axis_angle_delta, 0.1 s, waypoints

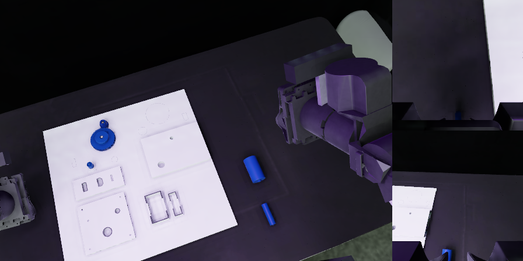R 340 -248 230, 76 1 -65, 0 -100 0, 28. L 436 314 26, 43 -6 -90, -14 -99 0, 35. Camera 157 10 761, 39 -16 -91, -40 -92 -1

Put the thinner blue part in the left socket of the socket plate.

right position: -0.1 0.0 0.0; rotation: -0.41 -0.04 -0.91 0.2
left position: 0.1 0.1 0.1; rotation: 0.16 -0.21 0.96 0.7; gripper: 0.0
